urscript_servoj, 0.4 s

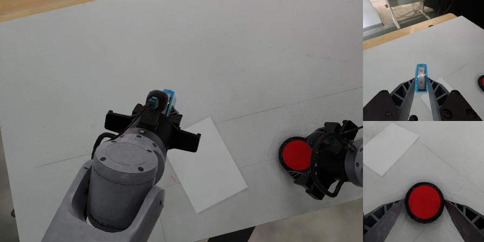R joints -71 -27 1 -84 48 -1 -1, 238 -254 19, 35 35 -87, 71 -71 0, 68. L joints 98 -79 -52 -99 -14 44 13, 348 -32 131, 56 -32 -77, -49 -87 0, 20. Camera 104 2 1007, 25 -6 -97, -25 -97 0
servoj([-1.2352, -0.4797, 0.0191, -1.4637, 0.8437, -0.0199, -0.0246]) # right
rq_move(33) # right
servoj([1.7186, -1.3739, -0.8998, -1.7241, -0.2448, 0.7735, 0.2313]) # left
rq_move(192) # left

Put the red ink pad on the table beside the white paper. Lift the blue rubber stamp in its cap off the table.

servoj([-1.2343, -0.4663, 0.0197, -1.4814, 0.8442, -0.0166, -0.0271]) # right
rq_move(0) # right
rq_move(255) # left
